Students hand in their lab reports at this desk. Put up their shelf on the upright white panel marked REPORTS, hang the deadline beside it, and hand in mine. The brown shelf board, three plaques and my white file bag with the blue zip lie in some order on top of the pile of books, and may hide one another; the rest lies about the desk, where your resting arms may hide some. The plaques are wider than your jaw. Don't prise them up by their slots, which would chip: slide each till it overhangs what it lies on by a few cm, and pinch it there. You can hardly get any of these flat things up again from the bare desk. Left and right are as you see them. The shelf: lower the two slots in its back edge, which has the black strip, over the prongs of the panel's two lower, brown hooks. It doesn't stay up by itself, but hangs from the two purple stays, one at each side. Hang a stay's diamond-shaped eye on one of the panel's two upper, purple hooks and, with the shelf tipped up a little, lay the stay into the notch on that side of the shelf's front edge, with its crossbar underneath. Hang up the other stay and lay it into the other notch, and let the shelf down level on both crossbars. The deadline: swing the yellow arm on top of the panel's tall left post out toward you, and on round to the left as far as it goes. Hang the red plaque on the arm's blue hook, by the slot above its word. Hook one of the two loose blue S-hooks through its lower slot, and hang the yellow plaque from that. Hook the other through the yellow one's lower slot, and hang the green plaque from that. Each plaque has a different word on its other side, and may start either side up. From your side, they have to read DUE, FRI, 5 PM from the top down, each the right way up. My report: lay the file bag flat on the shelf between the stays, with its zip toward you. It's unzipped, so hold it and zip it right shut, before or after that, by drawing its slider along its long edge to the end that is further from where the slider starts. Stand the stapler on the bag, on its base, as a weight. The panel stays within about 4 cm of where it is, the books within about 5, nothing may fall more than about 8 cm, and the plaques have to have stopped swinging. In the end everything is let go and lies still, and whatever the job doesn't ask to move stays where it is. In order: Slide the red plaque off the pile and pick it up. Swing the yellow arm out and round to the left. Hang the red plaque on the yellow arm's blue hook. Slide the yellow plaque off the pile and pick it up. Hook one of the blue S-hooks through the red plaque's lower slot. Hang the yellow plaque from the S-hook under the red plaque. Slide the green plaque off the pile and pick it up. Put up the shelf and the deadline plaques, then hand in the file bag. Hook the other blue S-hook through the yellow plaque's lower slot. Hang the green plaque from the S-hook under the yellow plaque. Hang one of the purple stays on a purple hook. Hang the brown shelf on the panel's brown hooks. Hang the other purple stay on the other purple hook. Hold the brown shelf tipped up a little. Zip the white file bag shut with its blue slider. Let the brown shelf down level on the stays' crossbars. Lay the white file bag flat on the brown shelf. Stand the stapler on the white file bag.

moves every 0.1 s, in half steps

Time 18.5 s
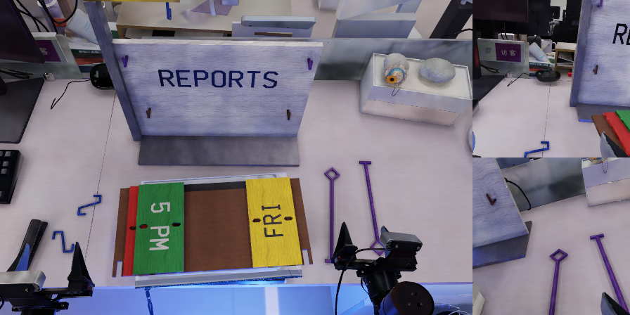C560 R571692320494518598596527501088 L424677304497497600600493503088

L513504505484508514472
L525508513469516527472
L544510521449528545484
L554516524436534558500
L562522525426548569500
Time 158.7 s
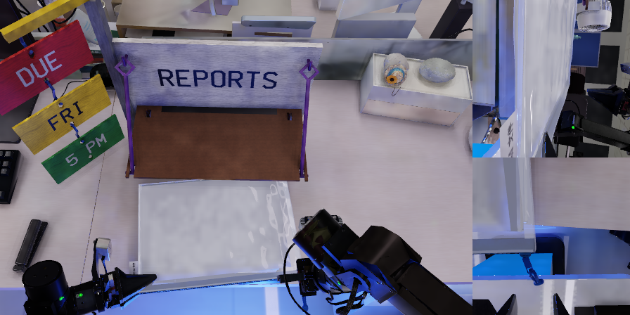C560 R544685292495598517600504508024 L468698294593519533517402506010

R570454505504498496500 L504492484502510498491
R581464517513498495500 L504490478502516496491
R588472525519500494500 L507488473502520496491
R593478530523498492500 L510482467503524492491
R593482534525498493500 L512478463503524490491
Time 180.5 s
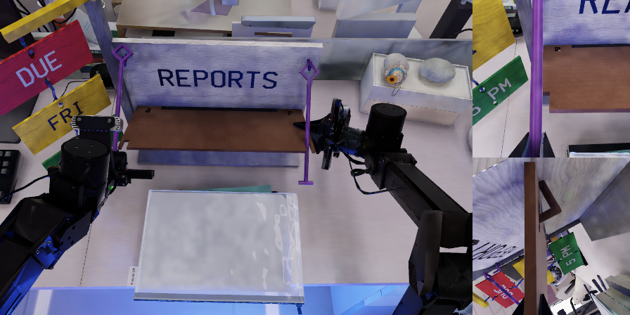C560 R538682374414525545501588453006 L451659342501559581600502498007

L500522504
L500518504
L500518504504502500494
L500518504
L499516506
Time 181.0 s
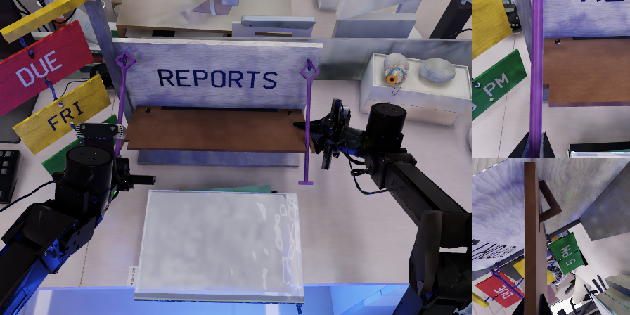C560 R538682374414525545501588453006 L451664342501559581600502498007

L500516504
L500510502
L500504502
hold
hold
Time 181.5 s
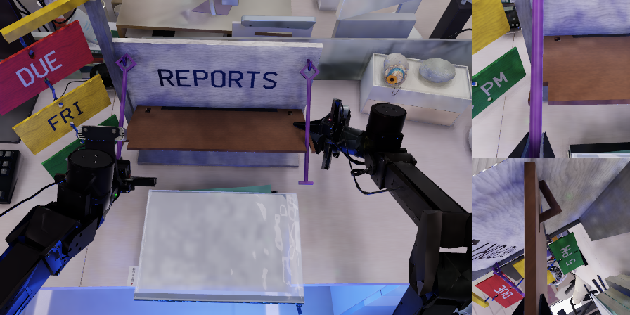C560 R538682374414525545501588453006 L451666342501558581600502497007

hold
L500508504506500501494
L501514508510500499494
L501516510512500499494
L501514512514500499494
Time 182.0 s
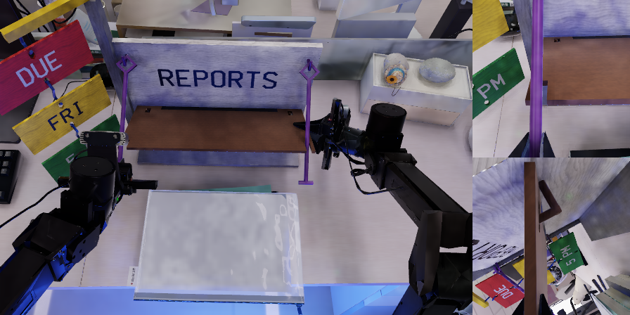C560 R538682374414525545501588453006 L451669343502554584600501497007

L501512512514498499494
L501512510514498501494
L499512510514498501494
L499514512514498499493
L499512512514498499493
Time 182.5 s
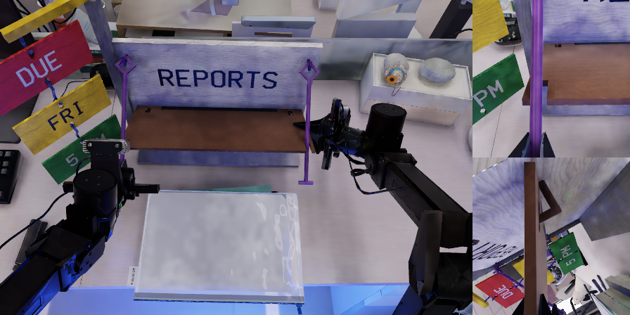C560 R538682374414525545501588453006 L451673345501546589600501498008

L501514512514498499493
L501516512512498499494
L501518512512498501494
L501518512512498501494
L499516512514498501493
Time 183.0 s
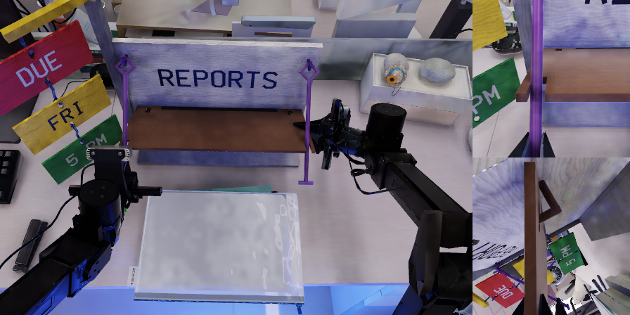C560 R538682374414525545501588453006 L451678347500538593600501499008

L499508508510500499493
L500502504
hold
hold
hold
L502500500500500502524
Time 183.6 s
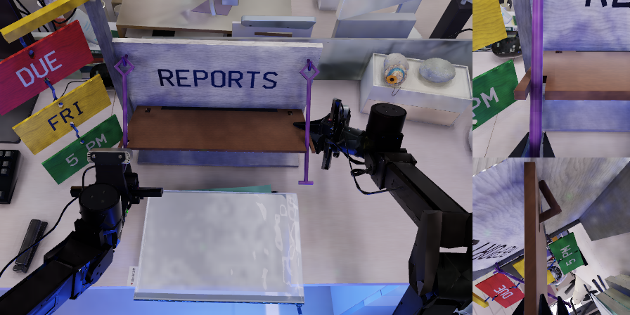C560 R538682374414525545501588453006 L451679348501535594600500499010

L502498502500500502524
L500500502500500500518
hold
L501492476
L501484452502502500500
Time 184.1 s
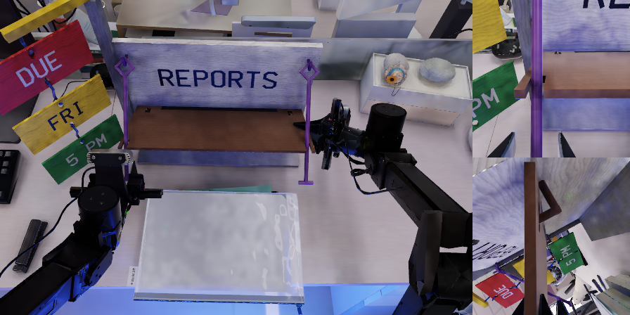C560 R538682374414525545501588453006 L452677345502534594600501498030

L497482435502502498500
L495486435502502498500
R500504500506500501495 L491496435499506488500
R500508498512500501495 L487504434496510477500
R500510498516500500495 L484516426493522457500
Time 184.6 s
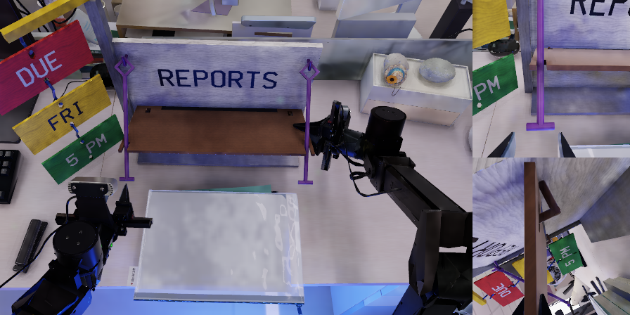C560 R538683373414522546501590457006 L450673330511530595599490492030

R500510498516500500495 L483526418490532441500
R500510498516500500495 L488540408484536428500
R500510498516500500495 L496550403476540423500
R500510498516500500495 L504560402466540418500
R500510498518500500495 L511562401459540415500
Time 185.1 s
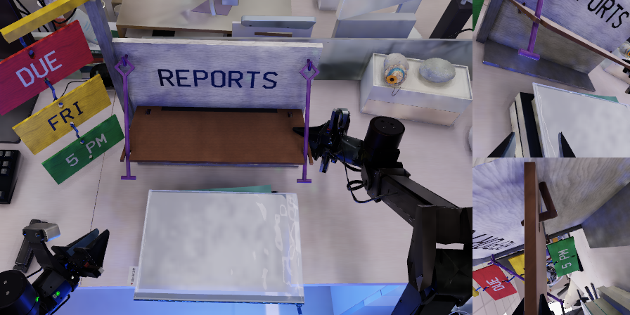C560 R538685372414517548501595469006 L445682309549525584574437476030

R500510500518500500495 L520558408451540414500
R500510500518500500495 L527554414445542416500
R500510500516500500495 L532544429448538424500
R500510500516500502495 L531534439453534435500
R500510500516500502495 L527524455465528452500
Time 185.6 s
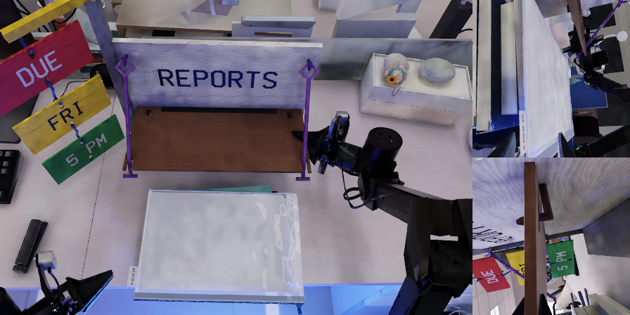C560 R538688372414510549502598482006 L449693294580514559521402495030

R500508500516500502495 L526518465474524465500
R500508502514500501494 L533518471484524482500
R500506502514500501494 L539518472491524491500
R500506502512500501494 L526512481496516496500
R500506500512500501494 L511504491498508498500
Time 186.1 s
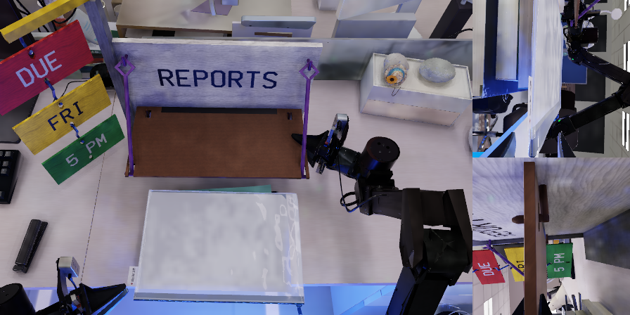C560 R538691372414504550502600494006 L455697289588511545511401503030

R500506500512500501495 L505500494
R500506500512500501494 L503500494
R500502500506500501494 L503500494
L503498494
R500504500502500500523 L503498494
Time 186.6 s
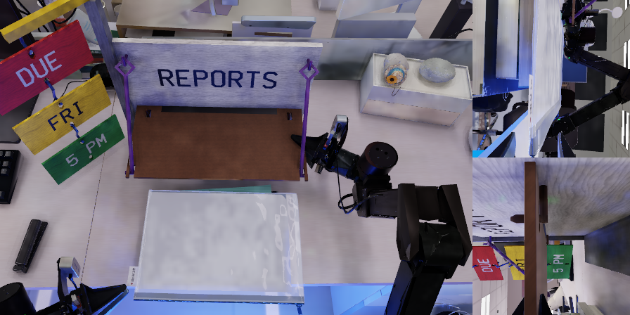C560 R538691372414501551501600500008 L455697288589511544510401504030

R500508500500500500522
R496508496498498500517
R491506487496490500500
R519506472496492500500
R545508456494492499500
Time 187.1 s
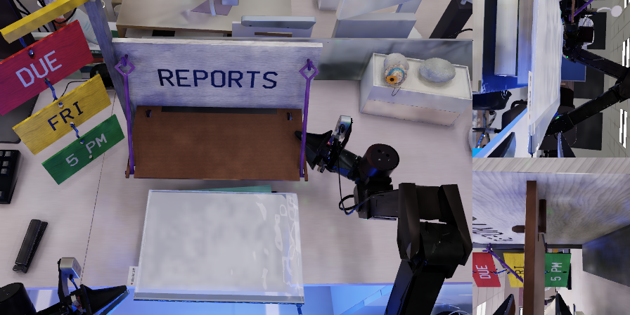C560 R542693372417501555502600501027 L456697288589511544510401504030

R562504446494492499500
R560498444496492500500
R552500445496490500500
R546502449496490500500
R522502462496488502500
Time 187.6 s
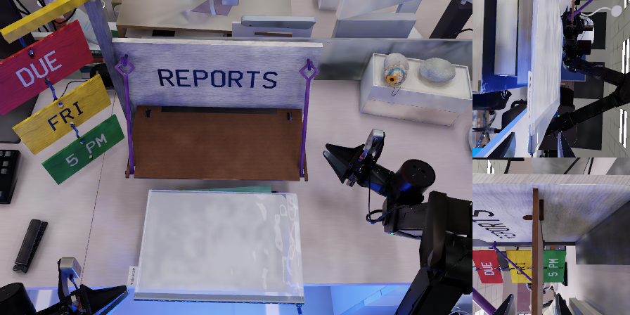C560 R558692365419503558504600500027 L456697288589511544510401504030

R499500474496488502500
R486500480496488502500
R486502482494488501500
R488504483494488503500
R490504483494488503500
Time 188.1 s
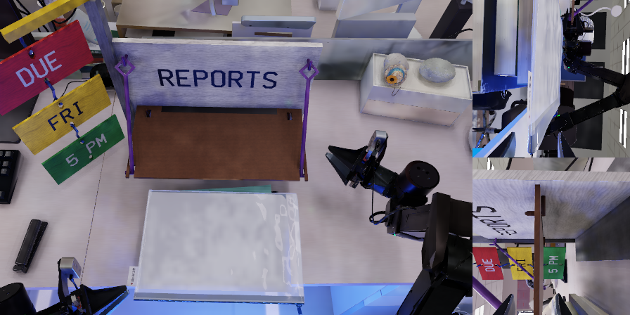C560 R558692363417503556504600500027 L456697288589511544510401504030

R491502487496492502500
R495504493
R498504496
hold
hold
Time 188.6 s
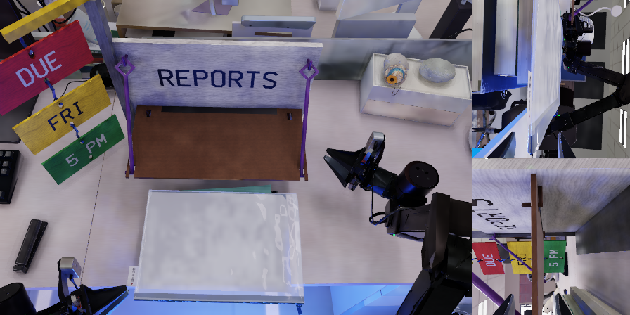C560 R557693362416503554503600499027 L456697288589511544510401504030

hold
hold
L517502506500506500500
L533504510500514500500
L539506516500516502500
L538506518500516502500
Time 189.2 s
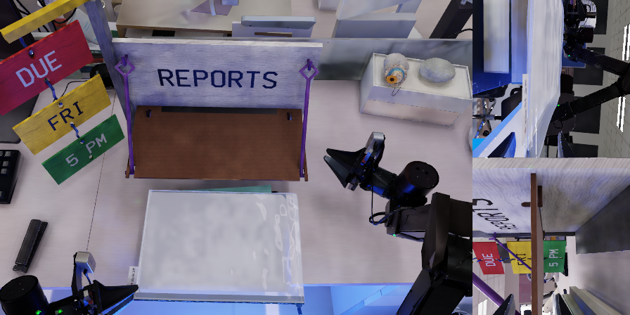C560 R557693362416503553503600499027 L462698289594511533510401505030

L540506518500516502500
L538504518502514502500
L523502514502506502500
L507500509
L499502506500496502470
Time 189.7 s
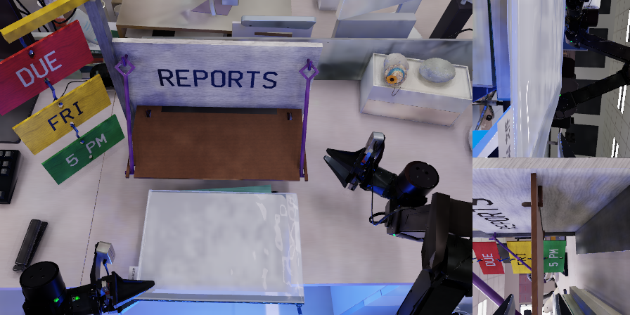C560 R557693362416503553503600499027 L468698290596511524510401503023

L497502506500496502470
L499502506500496502483
L500502504500498502493
L498502504500496502494
L498504504500496502494
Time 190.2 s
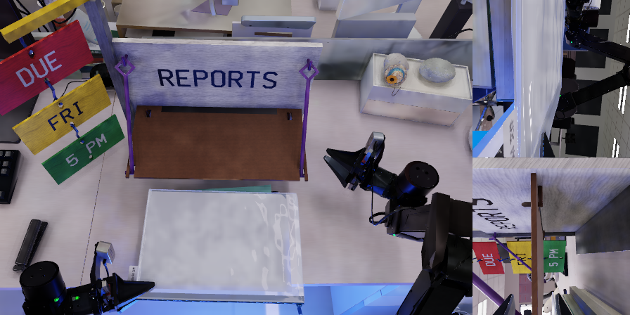C560 R557693362416503553503600499027 L468698290596511524511401503007

L500504504
L500504504
hold
hold
L498494498500500498494
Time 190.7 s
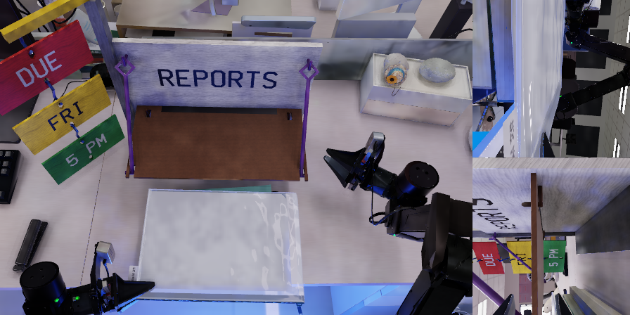C560 R557693362416503553503600499027 L468698290596511525511401503007

L499484494
L499476492501500494494
L499474490503502492494
L501464490505504490494
L503452486507510491494
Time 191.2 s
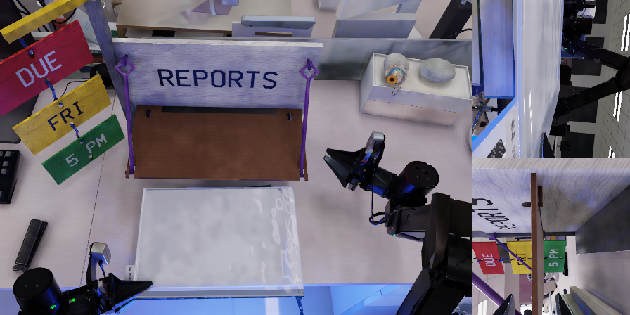C560 R557693362416503553503600499027 L467694291595509529508400505007

L506448485507510489494
L506448483505512488494
L504446482507510491494
L504444484507510491494
L501446488505508492494
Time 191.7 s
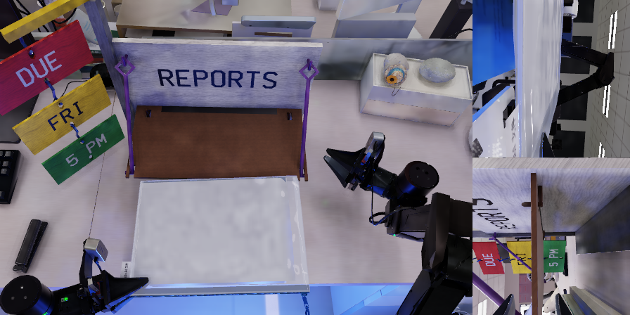C560 R557693362416503553503600499027 L467685290596502529501400503007

L501446490507508493494
L501464490506508497494
L503482490504508498494
L503490490504508500494
L503492492506506501494
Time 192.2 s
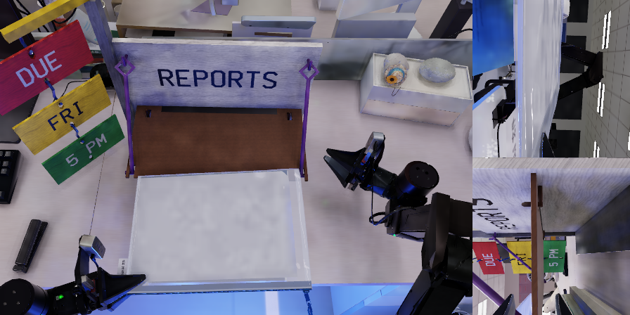C560 R557693362416503553503600499027 L467680290596500528499400503007

L503492492506506501494
L503490492506506501494
L503492492506506501494
L503496494
hold
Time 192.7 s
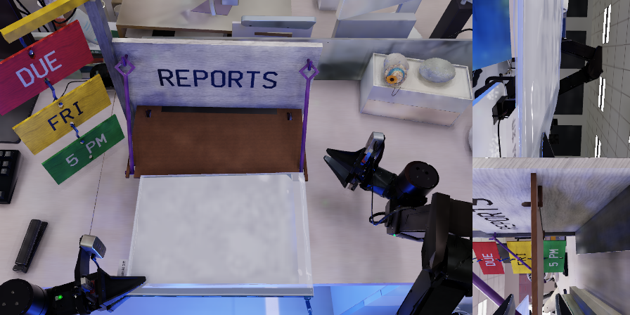C560 R557693362416503553503600499027 L467679289597499526499400501007

hold
hold
L496498516501500506494
L491496529501500510494
L490500535497498512494
L490506533495498512494
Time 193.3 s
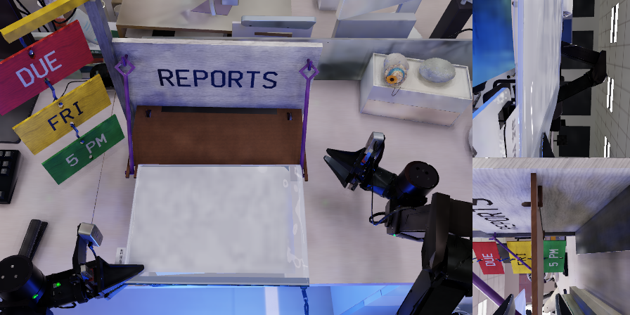C560 R557693362416503553503600499027 L466677294596504526504400499007

L494508542495500510494
L495508552497500508494
L498510558
L502508561
L502508561
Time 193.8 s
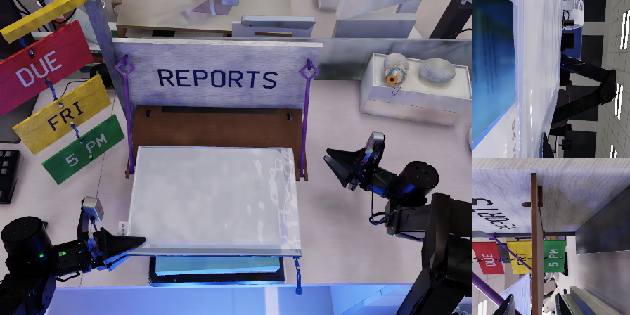C560 R557693362416503553503600499027 L465680308596509527509400502007

L502504559
L502506555
L503510551
L501512550
L501512550
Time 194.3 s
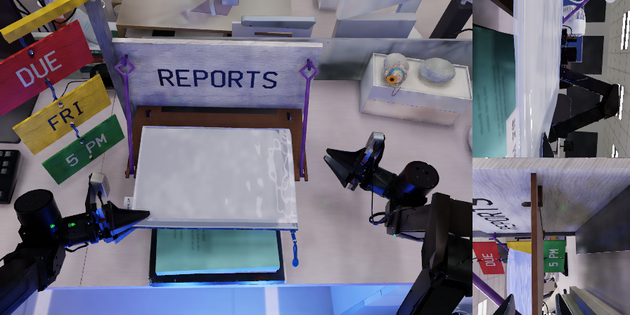C560 R557693362416503553503600499027 L465683322596509527509400501007

L502510542
L502510534
L503510532
L503510532
L501510524
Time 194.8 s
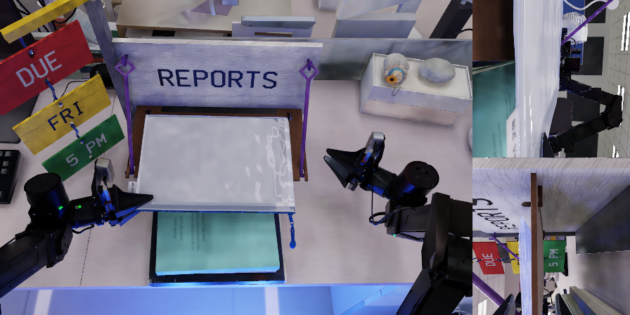C560 R557693362416503553503600499027 L465687332596509528509400501007

L502510518
L503512510
L502512504
L502506500
L502504498
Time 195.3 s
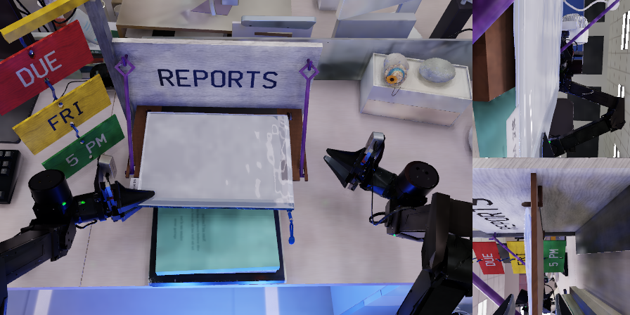C560 R557693362416503553503600499027 L465689334596509527509400500007

L500502496
L500502496
L500502496
L502502496
L500502496
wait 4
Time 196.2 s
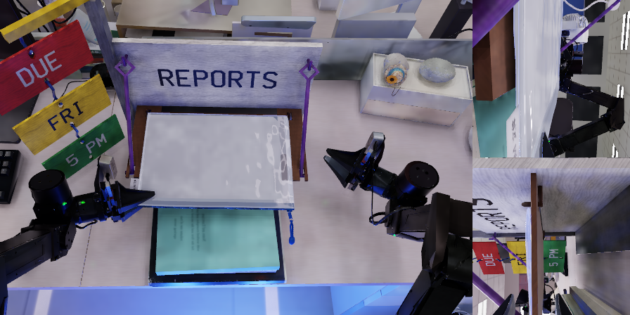C560 R557693362416503553503600499027 L465689334596509527509400501007

L500502498500500498530
L500502498500500498530
L500500502502500500522
L500500504502500500505
L478502496500496500500
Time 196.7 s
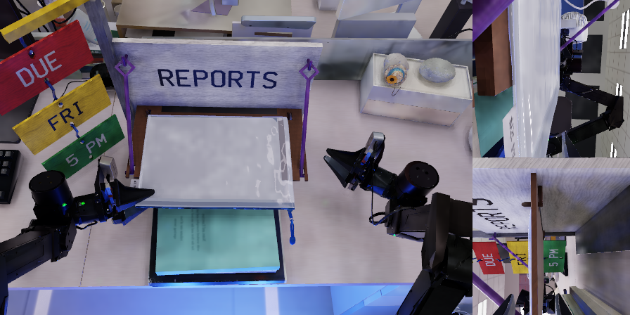C560 R557693362416503553503600499027 L465689333596508526508400501035

L455502487502492498500
L440502482502488498500
L438498479504488500500
L434496477504484502500
L431500473504480502500
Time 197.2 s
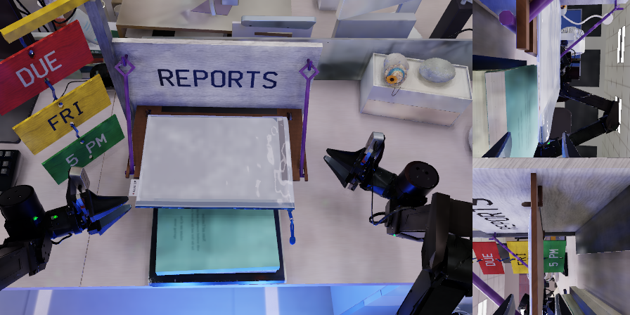C560 R557693362416503553503600499027 L451690329593508537508400501036

L427502472512470515514
L424498474521464530514
L408500472533454554509
L393508468537446570500
L381518461533448588500
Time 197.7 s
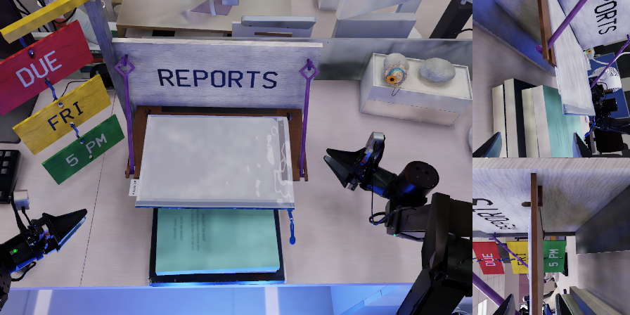C560 R557693362416503553503600499027 L430688322569524569543411488050

L374522458524454597500
L376534455509466602500
L380544453497474602500
L392554458480492592500
L400558461467504585500
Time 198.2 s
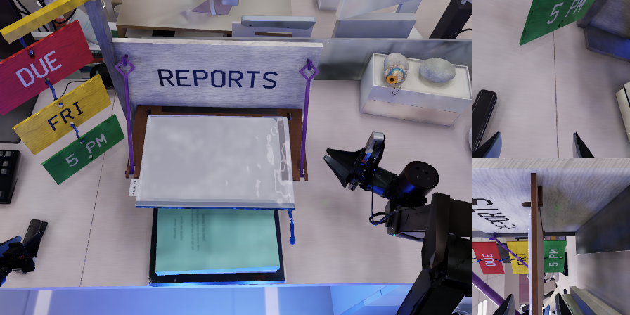C560 R557693362416503553503600499027 L403695313523557579594465498050

L419566467456518570500
L433570471453526559500
L458564481458530540500
L475554487463530528500
L491530493478518514500
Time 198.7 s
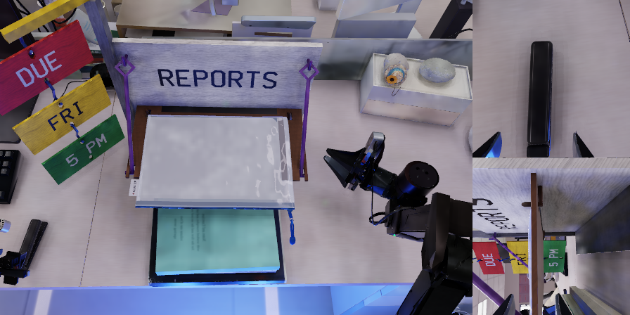C560 R557693362416503553503600499027 L392708309512583555599497483050

L495512493489508507500
L496502496
L496502498
L498504498
hold
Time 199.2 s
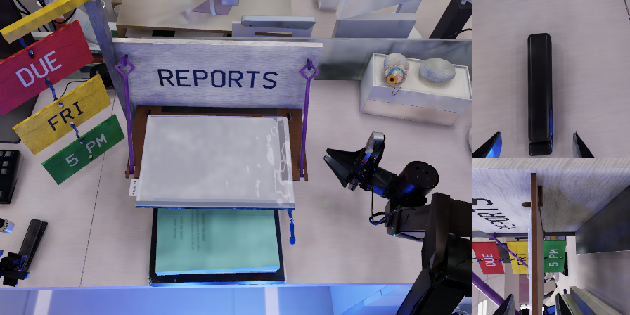C560 R557693362416503553503600499027 L392709308512584553598498481050

hold
hold
hold
L503518510
L506538523
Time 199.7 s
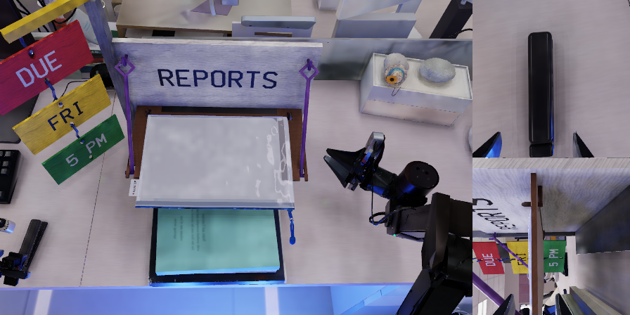C560 R557693362416503553503600499027 L392711309512585552598498481050

L507550531500498502500
L505550533
L501538528504496504500
L500530522
L498522518
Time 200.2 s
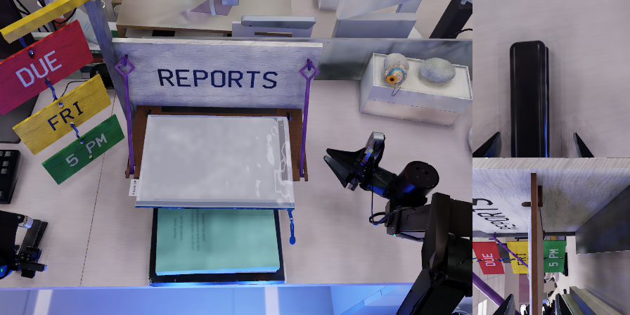C560 R557693362416503553503600499027 L394721315510585552598500481050

L499520514
L499512508
L500506502
L500502500500498500460
L500502500500500500460
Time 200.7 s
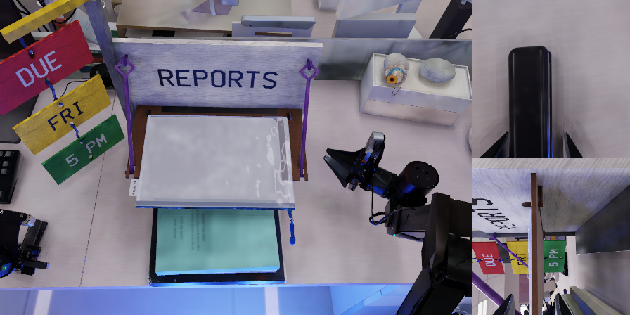C560 R557693362416503553503600499027 L393723316509585552598500481030

L500502500500500500463
L502502500500500500477
L502502500500500500477
L500500500500500500477
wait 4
L504476498
L506452499
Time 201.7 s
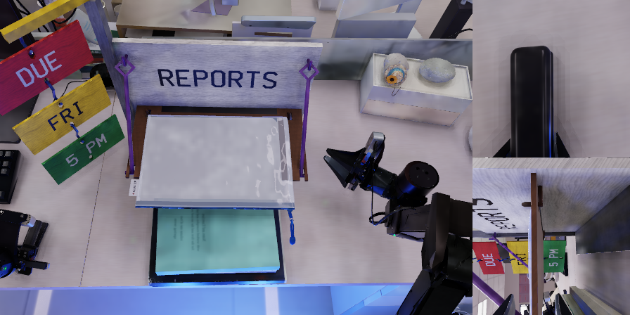C560 R557693362416503553503600499027 L394722316510586551598500481024

L506434501
L501430506
L502456502
L502480502
L500490504
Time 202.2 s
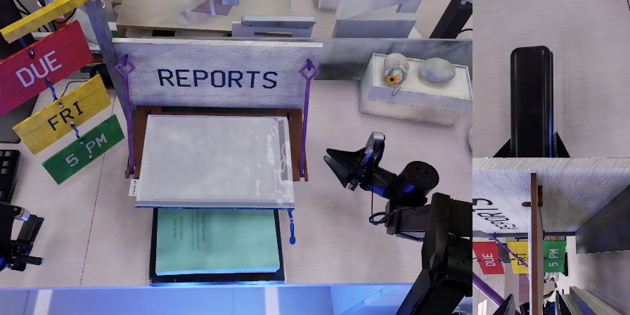C560 R557693362416503553503600499027 L395713315510586551598500481024

L497490506
L497490506
L497488506
L497490506
L498492504
L500496502
